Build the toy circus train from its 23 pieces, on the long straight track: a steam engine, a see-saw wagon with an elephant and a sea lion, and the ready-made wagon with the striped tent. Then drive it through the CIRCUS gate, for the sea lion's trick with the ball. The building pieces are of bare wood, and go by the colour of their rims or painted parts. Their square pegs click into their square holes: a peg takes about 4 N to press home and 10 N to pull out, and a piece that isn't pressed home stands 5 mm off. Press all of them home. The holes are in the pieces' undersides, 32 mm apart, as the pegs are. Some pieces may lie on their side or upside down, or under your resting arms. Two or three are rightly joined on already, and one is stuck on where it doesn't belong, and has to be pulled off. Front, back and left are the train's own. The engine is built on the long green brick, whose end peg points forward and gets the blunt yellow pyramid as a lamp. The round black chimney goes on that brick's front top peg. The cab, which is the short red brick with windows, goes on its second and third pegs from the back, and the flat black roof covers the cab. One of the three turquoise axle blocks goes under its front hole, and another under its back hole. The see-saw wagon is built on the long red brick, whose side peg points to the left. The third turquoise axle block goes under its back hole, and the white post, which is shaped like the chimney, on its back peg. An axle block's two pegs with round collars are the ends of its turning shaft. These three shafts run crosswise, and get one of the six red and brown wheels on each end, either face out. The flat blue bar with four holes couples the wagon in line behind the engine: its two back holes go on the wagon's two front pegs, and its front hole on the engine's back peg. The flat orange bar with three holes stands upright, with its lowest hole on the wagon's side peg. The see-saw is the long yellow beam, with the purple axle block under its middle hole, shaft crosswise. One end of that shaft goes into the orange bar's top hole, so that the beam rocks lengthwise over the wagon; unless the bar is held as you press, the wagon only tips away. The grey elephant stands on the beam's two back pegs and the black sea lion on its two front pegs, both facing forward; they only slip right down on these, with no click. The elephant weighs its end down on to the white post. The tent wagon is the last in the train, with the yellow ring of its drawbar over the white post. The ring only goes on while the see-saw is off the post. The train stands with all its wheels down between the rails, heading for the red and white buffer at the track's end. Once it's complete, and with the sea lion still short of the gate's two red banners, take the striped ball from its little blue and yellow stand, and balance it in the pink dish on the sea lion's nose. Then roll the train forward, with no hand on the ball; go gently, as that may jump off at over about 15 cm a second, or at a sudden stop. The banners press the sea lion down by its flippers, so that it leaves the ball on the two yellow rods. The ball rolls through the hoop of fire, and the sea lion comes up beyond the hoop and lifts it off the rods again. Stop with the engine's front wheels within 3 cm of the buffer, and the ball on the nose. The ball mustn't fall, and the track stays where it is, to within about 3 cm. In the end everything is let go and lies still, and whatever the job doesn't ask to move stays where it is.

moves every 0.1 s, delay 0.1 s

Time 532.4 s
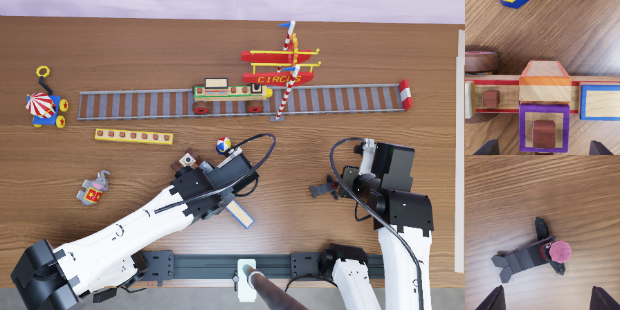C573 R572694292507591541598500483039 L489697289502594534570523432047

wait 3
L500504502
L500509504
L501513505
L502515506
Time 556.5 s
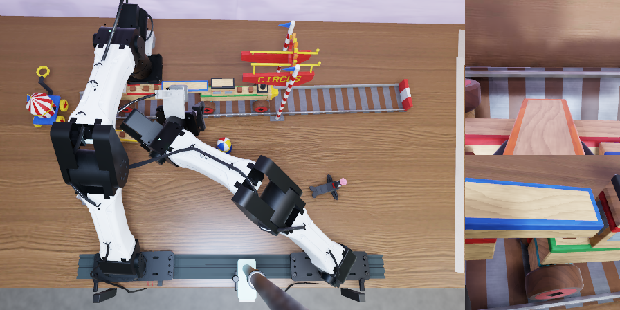C573 R474705344528551582595471486070 L445705362499597524600501502031

L503501501
L502499501
L501498499
L500497498
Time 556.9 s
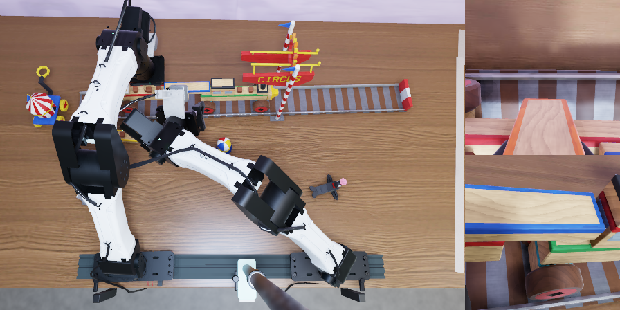C573 R474705344528551582595471486070 L447706363500597525600500502031

L499497498
L499497498
L499497498
L499497498
L499497498
L499497498
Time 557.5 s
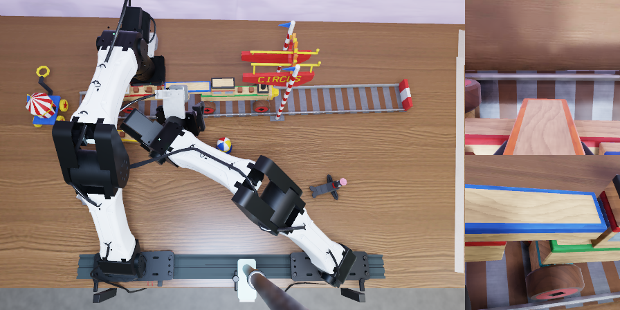C573 R474705344528551582595471486070 L447707363500597525600499502031

L499497498
L498497498
L497497498
L497498498
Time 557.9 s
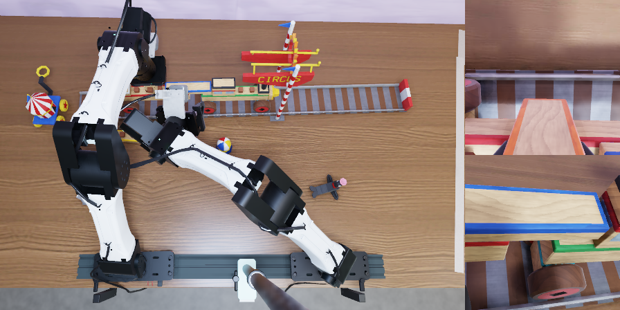C573 R474705344528551582595471486070 L447706363500597525600499503031

L498498498
L498498499
L499499499
hold
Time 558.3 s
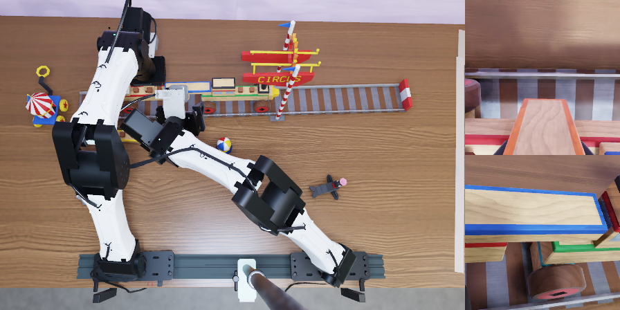C573 R474705344528551582595471486070 L447706362499597525600500503031

L498496500
L498493501
L499495501
L500496501
L502499503
L502501502
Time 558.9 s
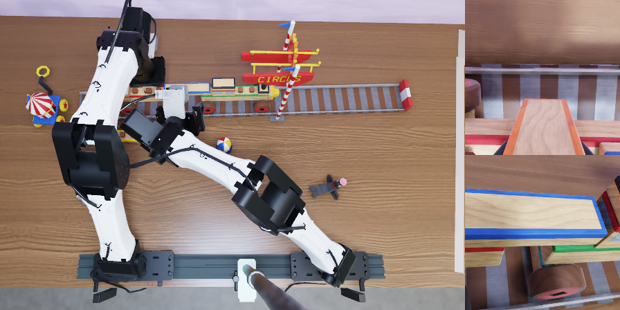C573 R474705344528551582595471486070 L447706362498597524600501503031

L502501502
L502501502
L502501502
L502501502
L502501502
L502501502
L502501502
L502501502
L502501502
L502501502
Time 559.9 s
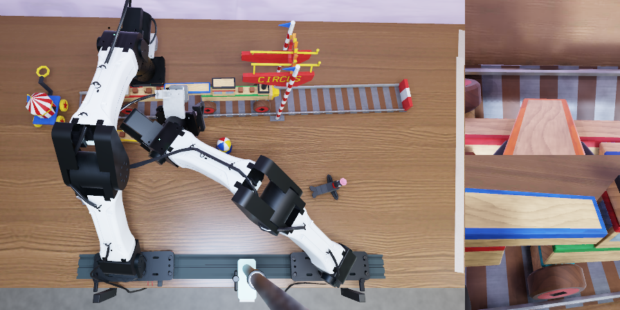C573 R474705344528551582595471486070 L447706362498597525600501503031

L501501501
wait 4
L500497501
L500493502
L500494502
L501495502
L502498502
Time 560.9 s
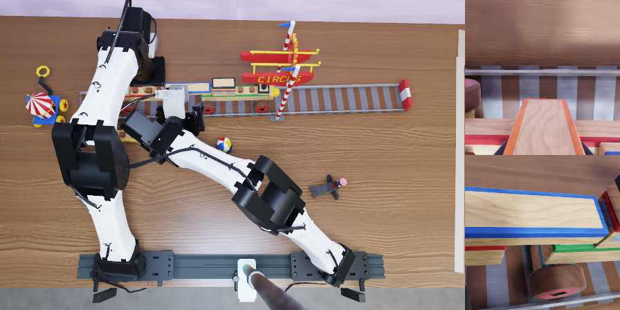C573 R474705344528551582595471486070 L447706362499597525600501502031

L503500502
L503500502
L503500502
L502500502
L501500502
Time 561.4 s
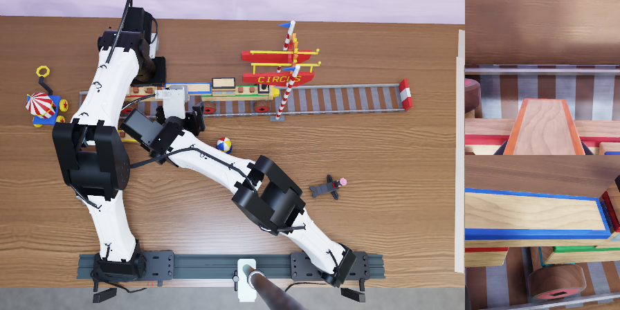C573 R474705344528551582595471486070 L447706362498597525600501502031

L501500502
L501500502
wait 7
L501501502
L502502502
L502503501
L502504500
L502504500
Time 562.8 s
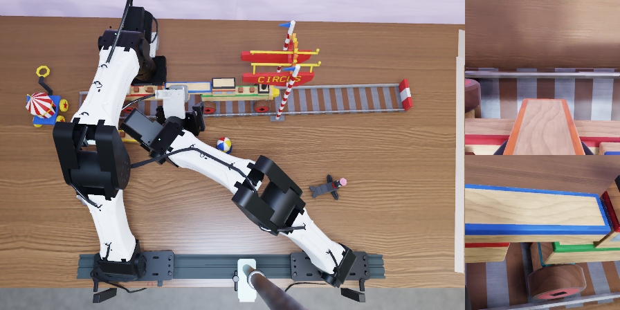C573 R474705344528551582595471486070 L447706362499597525600501502031

L502504500
L502504499
L501504498
L501505498
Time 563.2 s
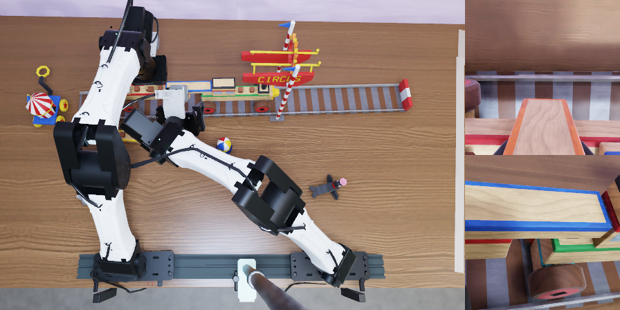C573 R474705344528551582595471486070 L448706363499597526600501502031

L501505497
L501505497
L500505497
L500505497
L500504497
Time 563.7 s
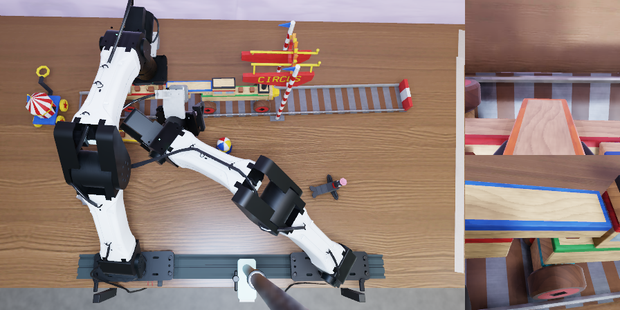C573 R474705344528551582595471486070 L448706363499596526600500502031

L499503497
L499503497
L499502497
L498502497
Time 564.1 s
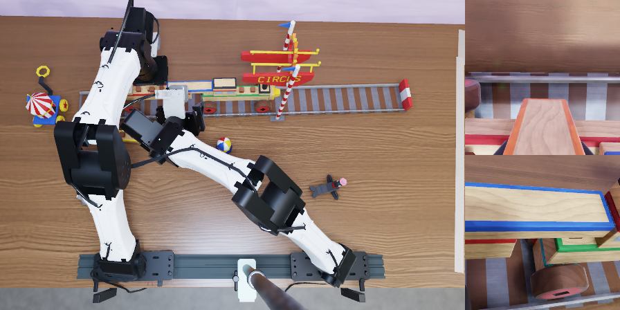C573 R474705344528551582595471486070 L448706363500596526600499503031

L498502497
L498501497
L498501497
L498501497
L498501498
L498501498
L498501498
L498497498
L498494499
L498490500
L498486502
L496486503
L495487506
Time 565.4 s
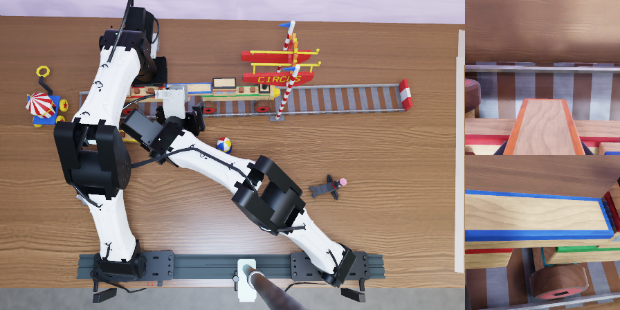C573 R474705344528551582595471486070 L448706361498597523600501503031

L497489508503501498490
L497489509504500498490
L499489509504501498490
L499489509504500498490
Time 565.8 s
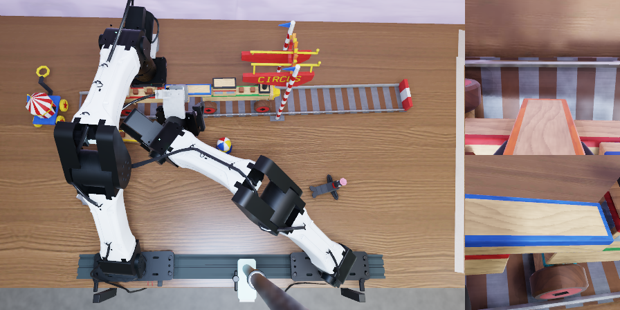C573 R474705344528551582595471486070 L447705361497598522600502502031

L499489509504500498490
L499489509504500498490
L499490510504500498490
L500492509504500498490
L501496506503500498490
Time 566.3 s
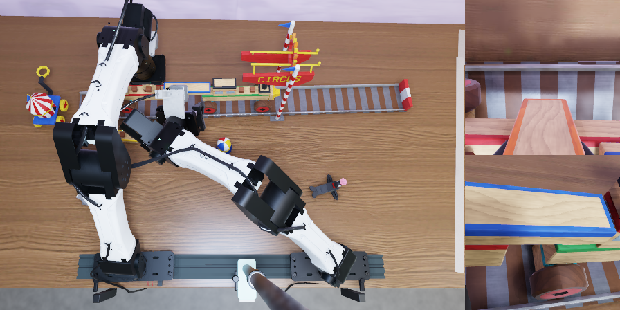C573 R474705344528551582595471486070 L447703362497597524600502502031

L502500503
L503501502
L502501502
L502501501
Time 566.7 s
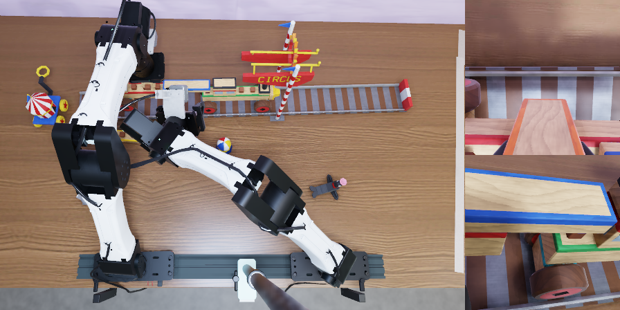C573 R474705344528551582595471486070 L447703363498597525600501502031

hold
hold
L500502498
L500501498
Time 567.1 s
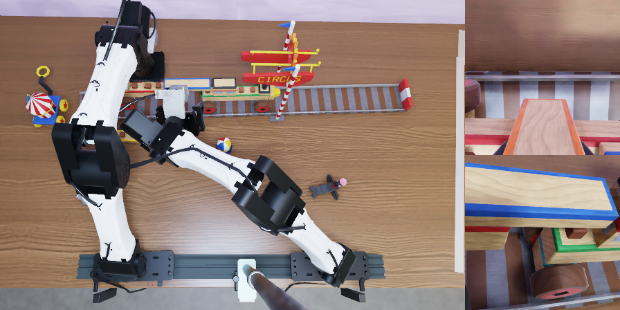C573 R474705344528551582595471486070 L447703363499597526600501502031

hold
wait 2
L501502498
L501505497499499500490
L502505497
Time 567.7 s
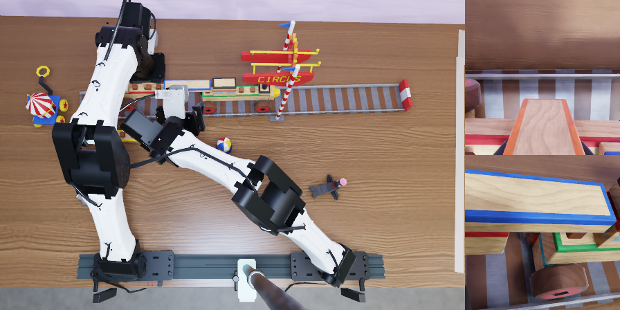C573 R474705344528551582595471486070 L447704363499597525600501502031

L503502499
L504502500
L503501500
L502499501
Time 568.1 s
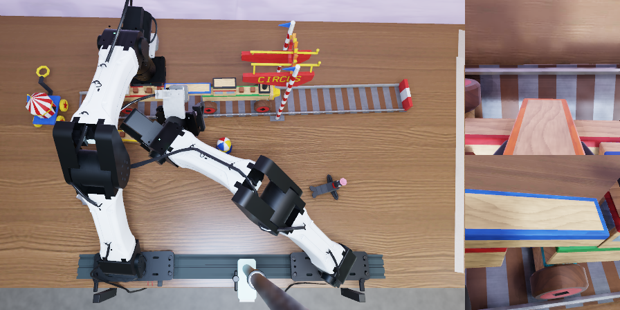C573 R474705344528551582595471486070 L447706362499597524600500502031

L500497500
L499497500
L499496500
L499496500
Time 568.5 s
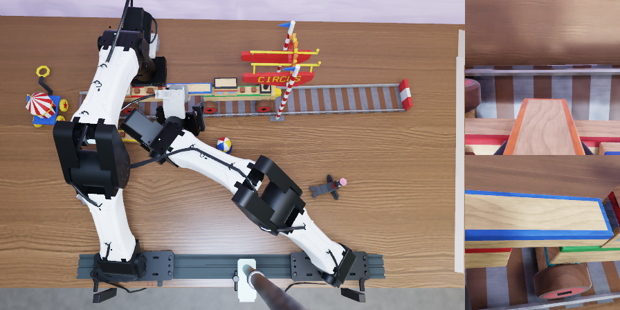C573 R474705344528551582595471486070 L448707362501597524600499501031

L499496500
L499496500
L499496500
L498496501
L498496501
L497497501
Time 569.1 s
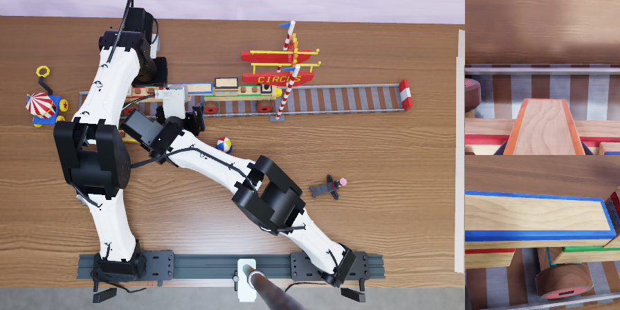C573 R474705344528551582595471486070 L448707362500597524600499502031

L497497501
L497498501
L498498501
L498499501
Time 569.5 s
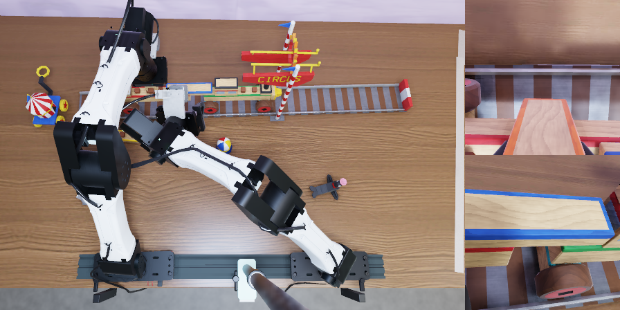C573 R474705344528551582595471486070 L448706362499597524600500502031

L499499501
hold
L502497501
L503494503
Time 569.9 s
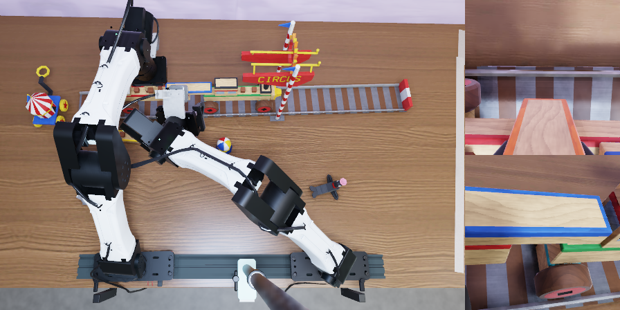C573 R474705344528551582595471486070 L448706362498597525600501503031

L503495502
L504498502
L508504500
L510506498499501497490
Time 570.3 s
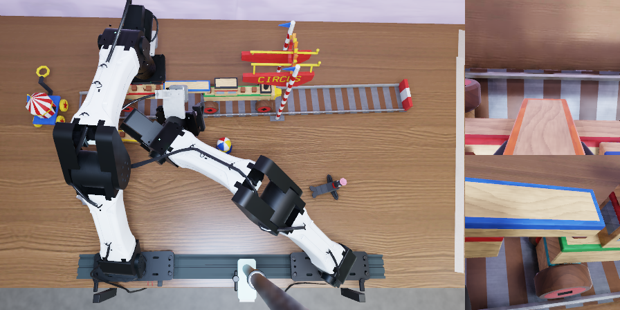C573 R474705344528551582595471486070 L446704363496597526600504504031

L510506499499501496490
L510506499499501496490
L509505498499502497490
L509505498499502497490
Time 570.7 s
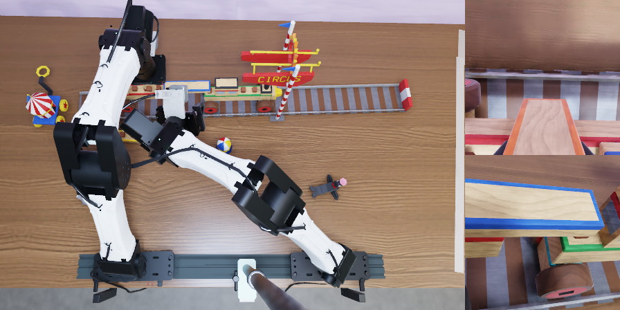C573 R474705344528551582595471486070 L447705363495596526600504504031

L509505498499502497490
L509505499499502497490
L508504498499501497490
L507504498498501497490
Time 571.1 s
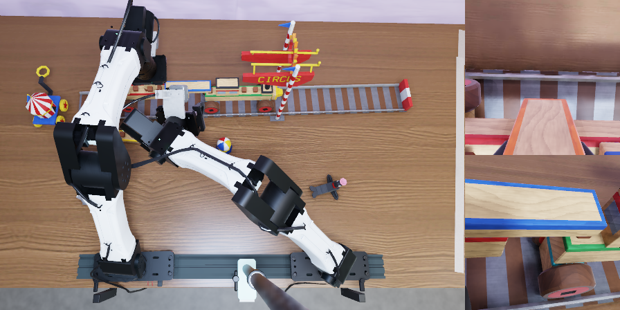C573 R474705344528551582595471486070 L447705363496596526600503504031

L504503498
L503502498
L502502498
L501502499
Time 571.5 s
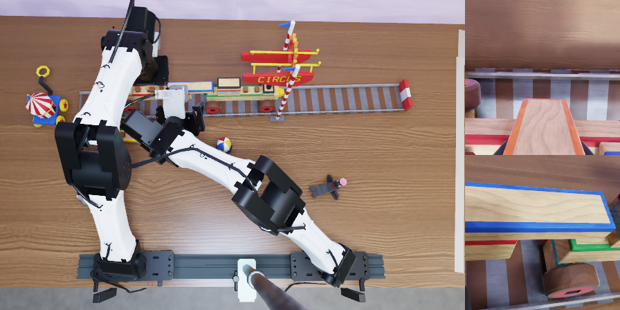C573 R474705344528551582595471486070 L449706362498597526600501503031

hold
hold
L500501502
L499501502
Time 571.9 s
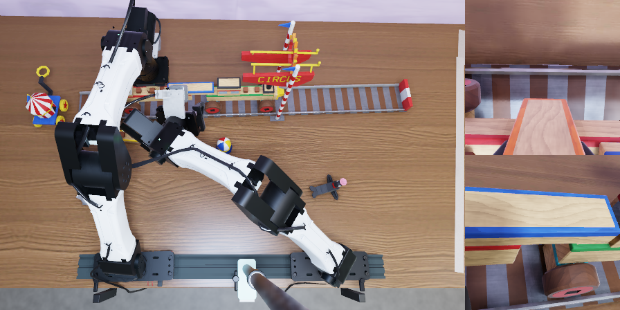C573 R474705344528551582595471486070 L449706362499597525600500503031

L499500503
L499501503
L499501502
L499503500
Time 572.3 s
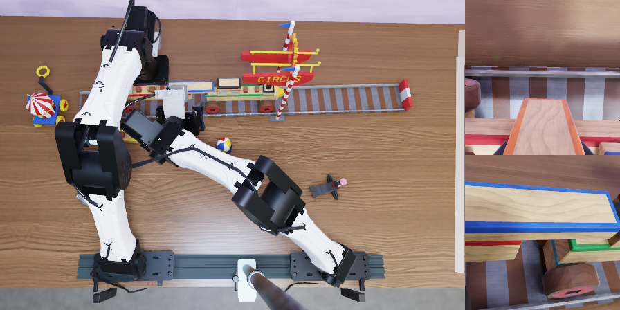C573 R474705344528551582595471486070 L449705362499597525600500503031

L499502500
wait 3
L500502499
L501503498
L501504498
L501505498
L501506497
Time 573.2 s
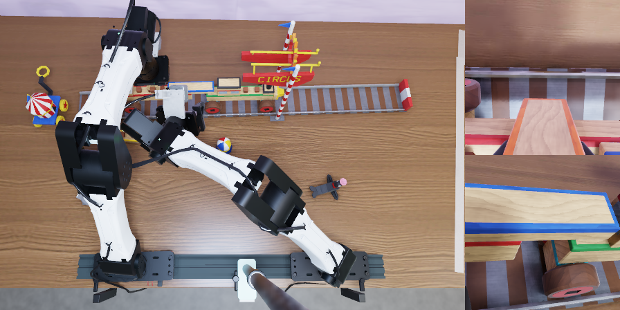C573 R474705344528551582595471486070 L449706362499597525600500503031

L501506497
L501505497
L500504497
L499503497
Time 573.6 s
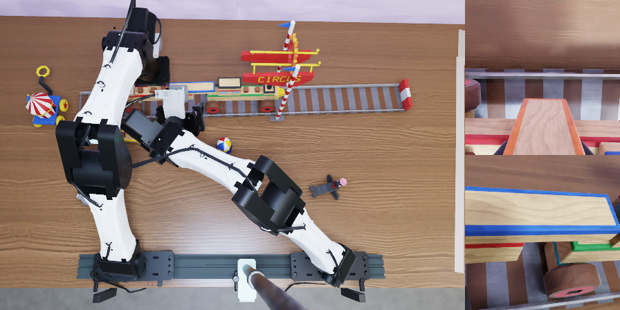C573 R474705344528551582595471486070 L450707363500597525600499503031

L498503497
L498502497
L497501497
L496500497500500503490
